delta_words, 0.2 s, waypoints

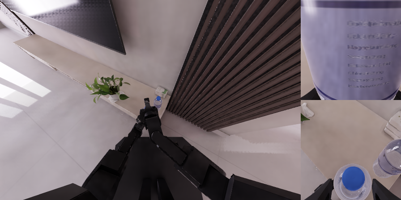R -22 510 225, -19 65 73, 97 0 25, 47. L -24 660 241, 48 9 87, 88 -1 -48, 59. Base. Camera 713, 0 87 50, 100 0 0

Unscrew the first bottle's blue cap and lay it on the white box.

R down 4 away 2 tipaway 0 open 1 L right 0 tipaway 0 close 40 B500500500
